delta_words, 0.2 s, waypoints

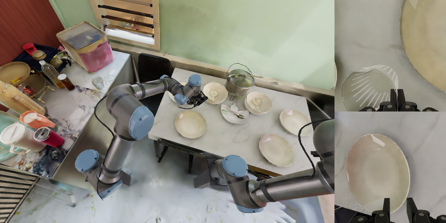R 915 869 248, -48 85 23, 79 53 -31, 25. L 232 925 646, 18 98 12, -80 21 -56, 4. Camera 1019, 2 85 52, 100 -3 0

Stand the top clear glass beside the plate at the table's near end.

R left 1 up 1 tipaway 0 open 1 L down 12 near 2 tipaway 0 close 4
